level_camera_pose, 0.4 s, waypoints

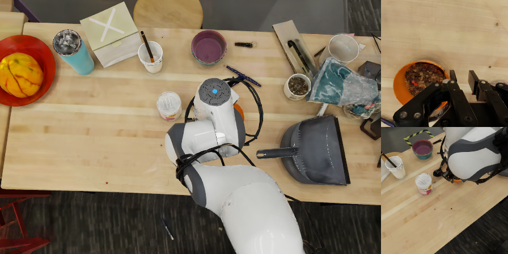R 48 1040 230, -1 100 -2, -100 -1 -4, 25. Camera 1130, 0 98 22, 100 0 0
R512760307499600498400499496025

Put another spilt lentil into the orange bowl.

R494765287500600499400500499024
